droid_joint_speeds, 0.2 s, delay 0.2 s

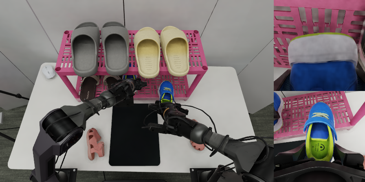R joints 45 88 -44 -53 34 -85, 304 -141 151, 62 -1 -79, -12 -99 -8, 57. L joints -43 120 -85 38 34 108, 430 17 128, 60 -9 -79, -1 99 -11, 57. Camera 2 -3 866, 46 -1 -89, 0 -100 1

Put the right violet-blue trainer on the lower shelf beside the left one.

[-0.10, -0.02, -0.03, 0.05, -0.04, -0.08, 0.83, 0.00, 0.00, 0.00, 0.00, 0.00, 0.00, 0.83]
